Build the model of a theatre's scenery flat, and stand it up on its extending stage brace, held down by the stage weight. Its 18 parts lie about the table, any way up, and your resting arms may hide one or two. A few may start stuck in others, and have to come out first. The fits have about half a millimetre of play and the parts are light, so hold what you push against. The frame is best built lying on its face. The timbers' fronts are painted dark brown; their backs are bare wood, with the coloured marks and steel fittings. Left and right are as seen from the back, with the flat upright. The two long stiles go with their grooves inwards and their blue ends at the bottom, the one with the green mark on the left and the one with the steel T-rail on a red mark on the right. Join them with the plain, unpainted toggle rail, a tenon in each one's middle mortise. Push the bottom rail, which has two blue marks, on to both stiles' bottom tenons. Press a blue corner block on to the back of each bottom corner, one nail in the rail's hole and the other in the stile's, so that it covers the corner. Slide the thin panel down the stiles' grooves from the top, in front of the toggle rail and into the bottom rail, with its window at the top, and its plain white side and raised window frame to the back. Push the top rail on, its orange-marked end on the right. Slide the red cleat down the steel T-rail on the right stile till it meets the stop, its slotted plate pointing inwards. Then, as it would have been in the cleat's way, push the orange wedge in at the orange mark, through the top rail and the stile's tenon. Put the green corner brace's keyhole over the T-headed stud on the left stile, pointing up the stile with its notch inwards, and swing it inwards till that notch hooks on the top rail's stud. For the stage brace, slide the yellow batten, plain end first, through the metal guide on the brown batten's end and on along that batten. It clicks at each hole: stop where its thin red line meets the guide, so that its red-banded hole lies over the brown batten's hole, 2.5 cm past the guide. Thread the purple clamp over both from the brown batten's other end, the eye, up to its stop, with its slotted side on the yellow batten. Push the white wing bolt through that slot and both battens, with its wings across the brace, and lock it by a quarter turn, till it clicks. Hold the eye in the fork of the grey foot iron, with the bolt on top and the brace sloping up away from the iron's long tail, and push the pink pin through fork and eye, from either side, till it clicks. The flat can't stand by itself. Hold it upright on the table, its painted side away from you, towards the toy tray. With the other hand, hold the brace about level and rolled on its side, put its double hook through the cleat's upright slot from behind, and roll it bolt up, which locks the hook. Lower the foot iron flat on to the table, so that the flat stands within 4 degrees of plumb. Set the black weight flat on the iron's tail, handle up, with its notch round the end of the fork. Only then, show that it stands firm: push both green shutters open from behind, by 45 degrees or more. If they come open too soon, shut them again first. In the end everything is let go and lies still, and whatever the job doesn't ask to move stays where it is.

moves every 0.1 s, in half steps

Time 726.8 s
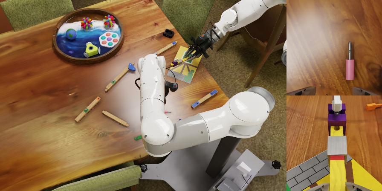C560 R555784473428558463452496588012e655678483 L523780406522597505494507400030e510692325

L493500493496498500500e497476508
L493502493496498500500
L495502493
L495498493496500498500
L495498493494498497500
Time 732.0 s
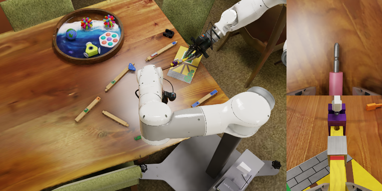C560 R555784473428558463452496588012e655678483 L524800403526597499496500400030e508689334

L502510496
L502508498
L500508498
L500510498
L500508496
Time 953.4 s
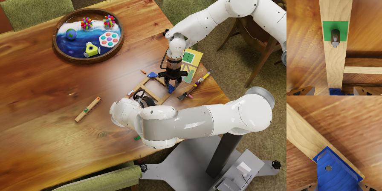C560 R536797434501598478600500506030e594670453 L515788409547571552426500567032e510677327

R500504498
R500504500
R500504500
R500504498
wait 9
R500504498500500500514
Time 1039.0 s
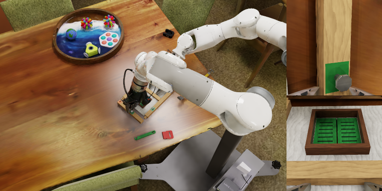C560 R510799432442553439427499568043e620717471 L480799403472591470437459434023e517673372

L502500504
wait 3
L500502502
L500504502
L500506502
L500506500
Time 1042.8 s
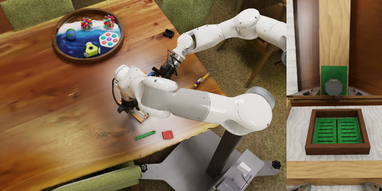C560 R510799432442553439427499568043e620717471 L481801403500600500431500428020e510673349

L498500500500500502481
L500500500500500500481
hold
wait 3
L500500502
L500500504
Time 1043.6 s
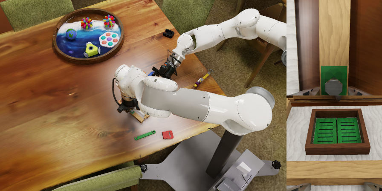C560 R510799432442553439427499568043e620717471 L481801404500600500431500427020e510673350

L498500504
L500502504500502500490
L499500506
L499500508500504500490
L501500508
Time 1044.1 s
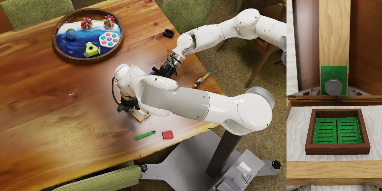C560 R510799432442553439427499568043e620717471 L480801404499600500430499429020e510673351

L503500506502504500490e505492513
L503500506e505490513
L504500502
L506500503500502500490
L505500505
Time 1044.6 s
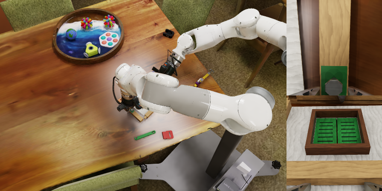C560 R510799432442553439427499568043e620717471 L481801405499600500429499430020e511672353

L505500505500504498490
L505500505
L503500504
L503500504e503494510
L503500504e503494510
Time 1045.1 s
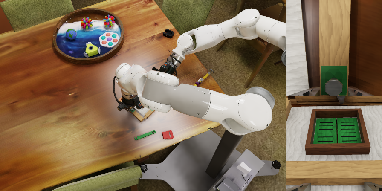C560 R510799432442553439427499568043e620717471 L481801406500600500428500431020e511672354

hold
hold
hold
L502500498
L504500497
L506500497
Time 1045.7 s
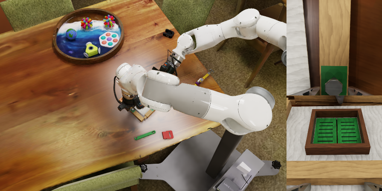C560 R510799432442553439427499568043e620717471 L482801406500600501428500431020e511671354

L505500495
L505500495
L505500495
L505500495
L505500495e503490506
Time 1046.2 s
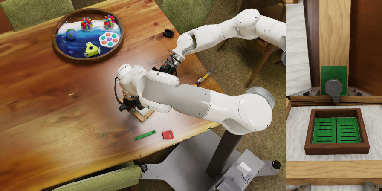C560 R510799432442553439427499568043e620717471 L483801405500600501428500431020e511671353

L502500496e503490508
hold
hold
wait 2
L502500500500498500490
L502500500498496500490
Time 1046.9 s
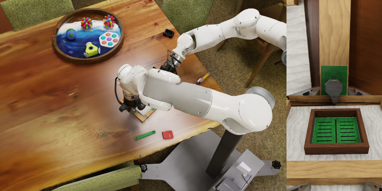C560 R510799432442553439427499568043e620717471 L483801405500600501428500430020e512670354

L502500500498496502490
L502500502500494500490
L504500502500494500490
L502500502500494500490
hold
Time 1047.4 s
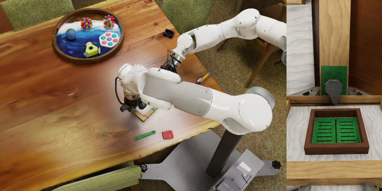C560 R510799432442553439427499568043e620717471 L484801405500600500431500428020e512669354

hold
hold
hold
L502500502
L504500502
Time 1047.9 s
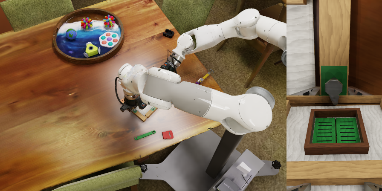C560 R510799432442553439427499568043e620717471 L484801405499600500432500427020e512669355

L505500505
L505500507500498500490
L507500507
L505500505
L507500505
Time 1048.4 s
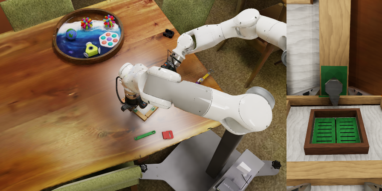C560 R510799432442553439427499568043e620717471 L485801406499600500432499426020e512669355

L505500507
L505500507
L505500505
L505500505
L505500507
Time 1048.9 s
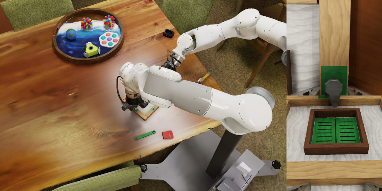C560 R510799432442553439427499568043e620717471 L486801407499600500432499426020e512669356

L505500507
L507500507
L507500507
L507500507
L505500507
L505500507
L505500505
L505500505
L505500505
L505500505
L504500502500498498514
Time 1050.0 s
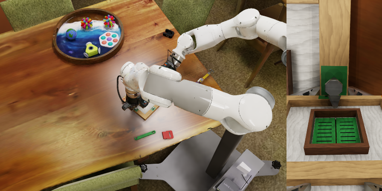C560 R510799432442553439427499569043e620717471 L486801407499600499432499426021e512669356

L502500502500498498509
L502500502500500500507
L497500496
L497500496
L497500496
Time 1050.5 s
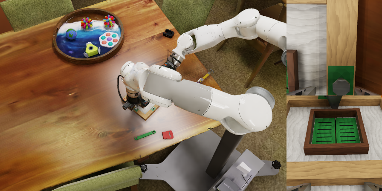C560 R510799432442553439427499568043e620717471 L486801408499600500433499426030e512668356

L497500496
L497500496
L497500496
L496500498
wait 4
L496482498
L497462496
L498440500500500502529
L502430498500500500529
L504456500500500500517
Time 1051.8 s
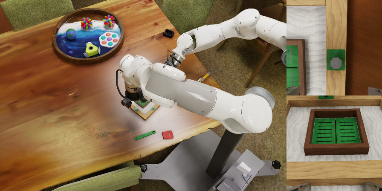C560 R510799432442553439427499568043e620717471 L486788407499600500433499426056e514662353

L500488498
L504504497
hold
hold
L502500496502498500500e501496494
L506492487504490500500e504486482
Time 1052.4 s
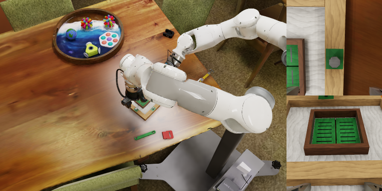C560 R510799432442553439427499568043e620717471 L486788406498600500434499425057e515660351

L511482473508476503500e508470465
L517478456508466503500e514460449
L534478436508458499500e518458436
L550478421506450499500e523458424
L571484410503444494500e528462419
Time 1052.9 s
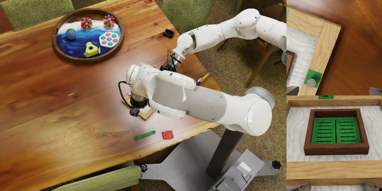C560 R510799432442553439427499568043e620717471 L493782393495600506467504406057e519651336

L594490409499442490500e530472419
L610494409498444486500e530480421
L621496418496452483500e529488429
L615498429492460483500e523494440
L597496449494470485500e517500456
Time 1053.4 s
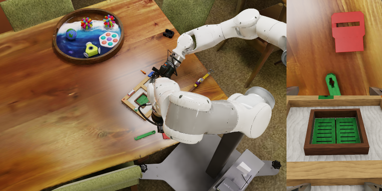C560 R510799432442553439427499568043e620717471 L519780372504600502512501401057e526646319

L560496471497482492500e511500473
L526500489498494496500e503500490
L506500499
hold
hold
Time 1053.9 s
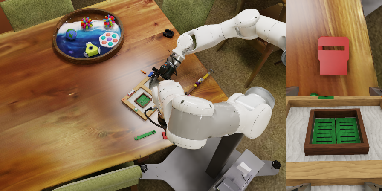C560 R510799432442553439427499568043e620717471 L524780370507600501517500401057e527646316

hold
L502510502500500502500
L506522501500500504500
L510528501500500504500
L512526503500500504500
L510526503499502506500
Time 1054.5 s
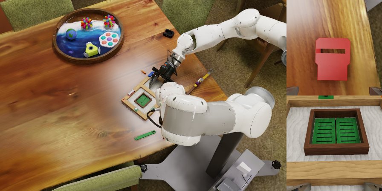C560 R510799432442553439427499568043e620717471 L525785370503600500518499402057e523649320

L510526503
L510526503500500504500
L507524505499500506500
L509514505
L505514505500502502500
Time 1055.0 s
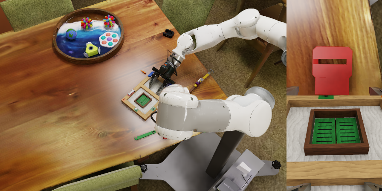C560 R510799432442553439427499568043e620717471 L527791370500600499518499402057e520653324

L503518504502500504500
L504516502
L506512503500502502500
L504510502
L503508504500502504500
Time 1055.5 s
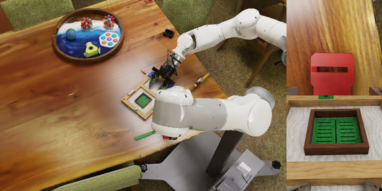C560 R510799432442553439427499568043e620717471 L528794370497600499518499402057e517655327

L502508504
L504506502
L502506502
L500506502502500502500
L500506502
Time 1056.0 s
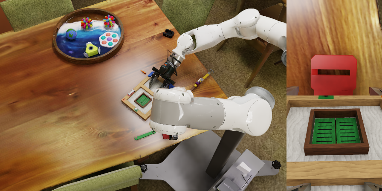C560 R510799432442553439427499568043e620717471 L528796371496600499518500402057e516657329

L502508502500500502500
L504508502
L502506504500500502500
L500506502500500504500
L500506502
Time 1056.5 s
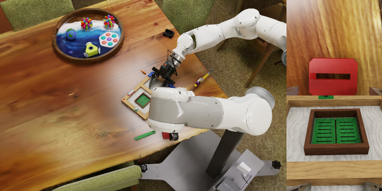C560 R510799432442553439427499568043e620717471 L529798370494600498518499402057e515659331

L502506502502502502500
L500506502502500504500
L502508500
L504508502500502502500
L500506502500502504500
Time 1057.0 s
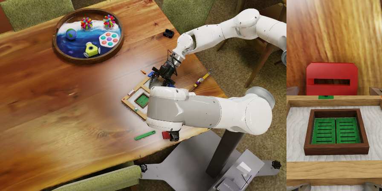C560 R510799432442553439427499568043e620717471 L529800370491600498518500402057e514660333

L500506504
L502506502500500504500
L500506502
L502506502500502504500
L500506502
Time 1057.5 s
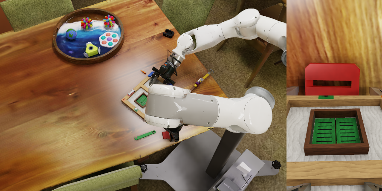C560 R510799432442553439427499568043e620717471 L528801370488599497518499402057e513662336

L502506502500500502500
L500504504
L500502504
hold
hold
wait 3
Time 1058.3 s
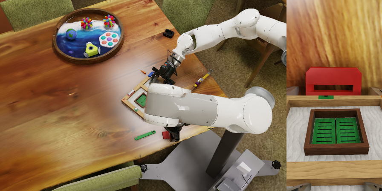C560 R510799432442553439427499568043e620717471 L529802371487599497518499402057e513663337

L500500500500500500460
L500500500500500500460
L500500500500500500460
L500500500500500500460
L500500500500500500460
